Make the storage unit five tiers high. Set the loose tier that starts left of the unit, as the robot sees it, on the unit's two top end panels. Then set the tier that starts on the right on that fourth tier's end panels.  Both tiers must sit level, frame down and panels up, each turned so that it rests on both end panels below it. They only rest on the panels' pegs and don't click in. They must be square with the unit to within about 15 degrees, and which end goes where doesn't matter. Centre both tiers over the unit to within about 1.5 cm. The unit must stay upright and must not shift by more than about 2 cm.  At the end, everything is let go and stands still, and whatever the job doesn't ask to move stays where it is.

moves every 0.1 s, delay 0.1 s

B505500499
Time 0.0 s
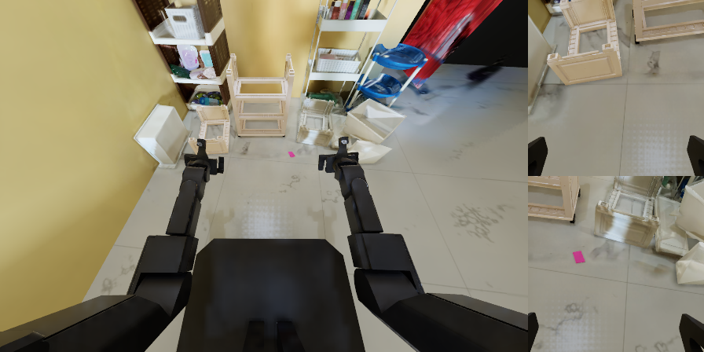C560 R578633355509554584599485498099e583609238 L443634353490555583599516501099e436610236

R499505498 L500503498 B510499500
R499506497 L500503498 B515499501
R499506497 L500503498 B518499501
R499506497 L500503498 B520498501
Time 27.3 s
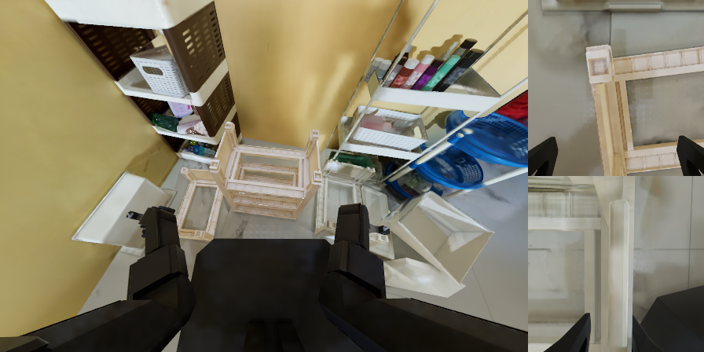C560 R602679281531594487475495403025e560613228 L390681288464593506516500599084e443612226

L519532491499493498500
L518534494500494497500
L515536494500495497500
L514528495498496496500
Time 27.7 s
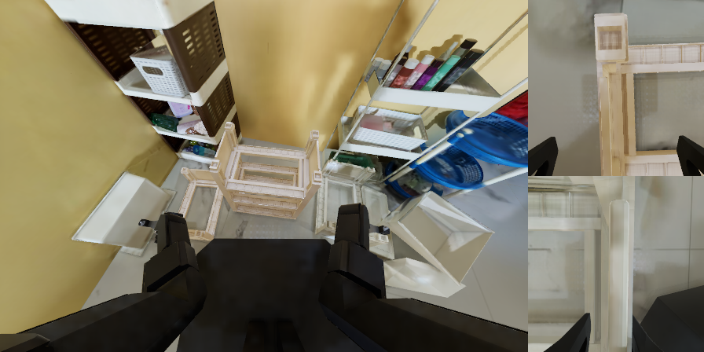C560 R602679281531594487475495403025e560613228 L394693286462592504509499600084e447612229

L511525496498498496500
L507523501
L505523499
L503518499
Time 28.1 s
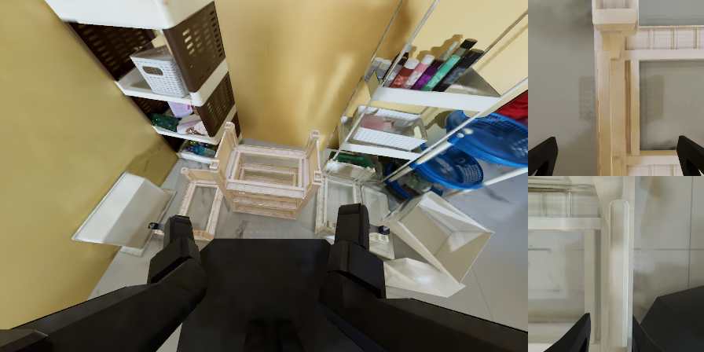C560 R602679281531594487475495403025e560613228 L398701285465594503508500600084e447612233

L497510498
L496508500
L497508501
L499509501
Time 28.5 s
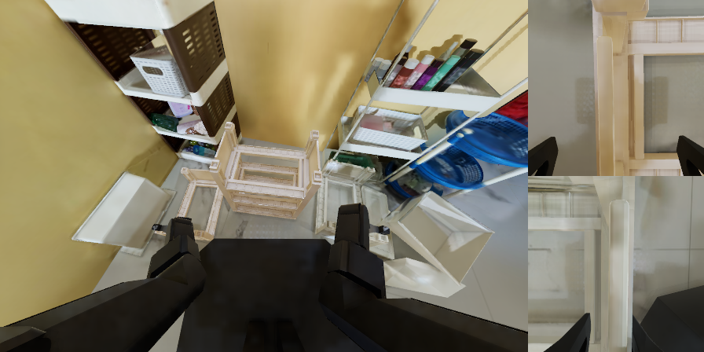C560 R602679281531594487475495403025e560613228 L398705285465594503508500600084e446612236

L499509501
L499509501
L498507501
L498504500
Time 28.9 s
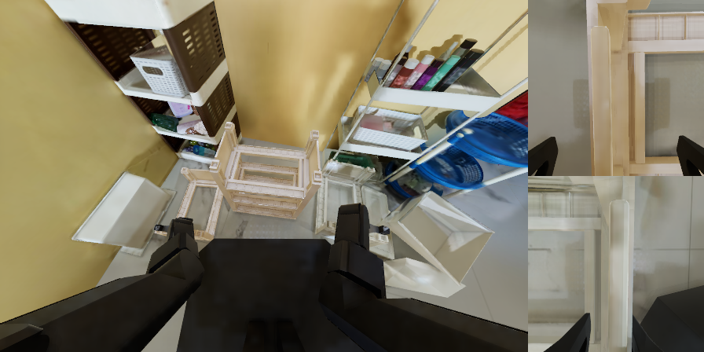C560 R602679281531594487475495403025e560613228 L398708285465594502508500600084e444611237

L498502501
L498501502
L497500502
L497500503
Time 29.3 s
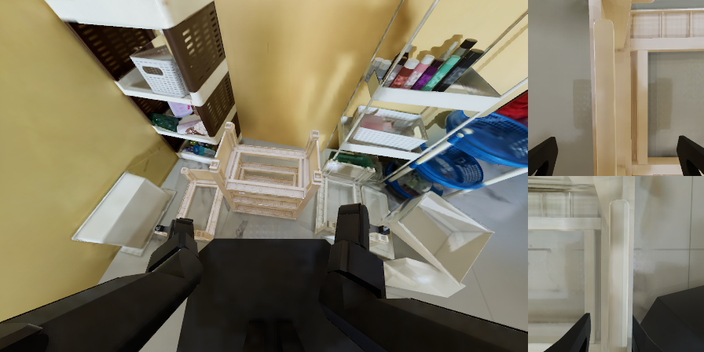C560 R602679281531594487475495403025e560613228 L398709284465594502508501600084e443611238

L497500503
L497499502
hold
hold
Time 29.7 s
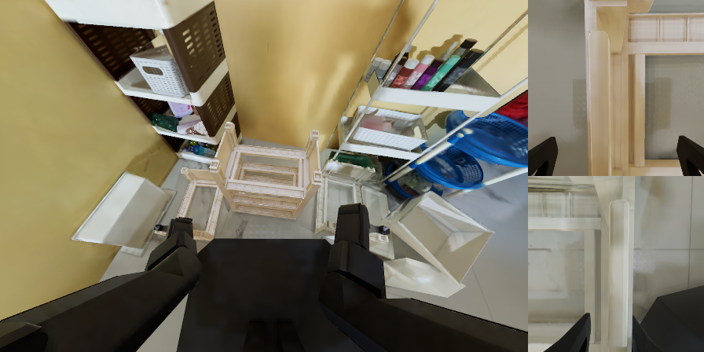C560 R602679281531594487475495403025e560613228 L397708285466594502507500600084e443611239

hold
L500501500500500500460
L500501500500500500460
L500500500500500500460
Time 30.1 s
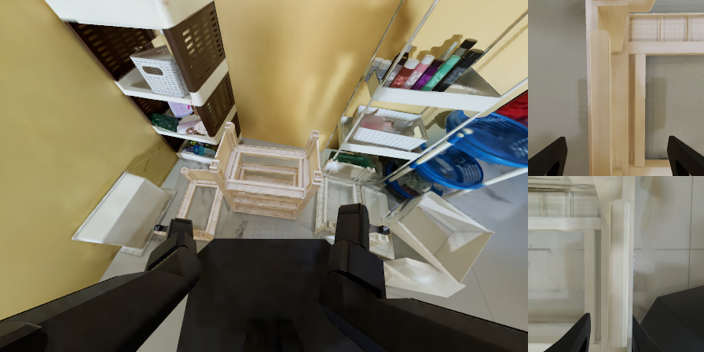C560 R602679281531594487475495403025e560613228 L397709285466594502507501600051e443611239

L500500501500500500460
L500500501500500501466
L500500501500500500476
L501500501500500500476
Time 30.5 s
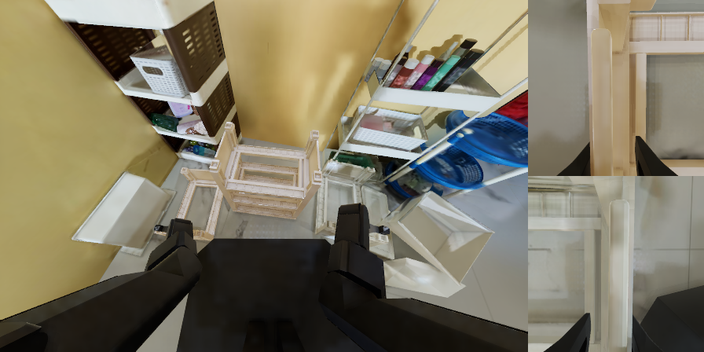C560 R602679281531594487475495403025e560613228 L397709285465594502507501600025e443611239

L500500501500500500476
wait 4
R501494499 L498491501
R501488498500499500490 L497482501500501500490
R505479498501497498490 L493467504501504503490
R510472498502496497490 L492457506501506503490
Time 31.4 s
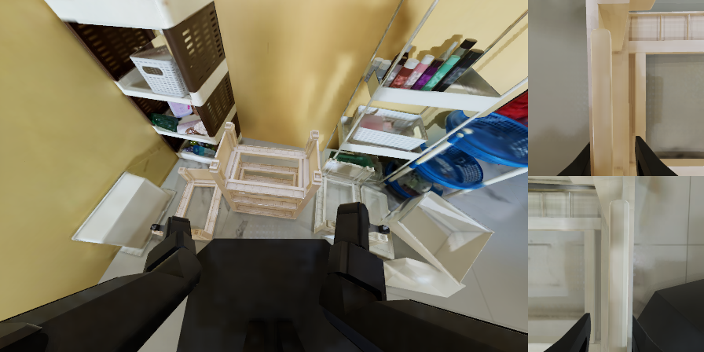C560 R599675281529595488477495403025e563613226 L395703284467594499506503600025e443611236

R517463496503495495490 L488447516503509503490
R520456496503495494490e533496482 L479441524505511503490
R518452498503494494490e528496485 L474436527505512504490
R512454498503495496490 L467433523504512506490
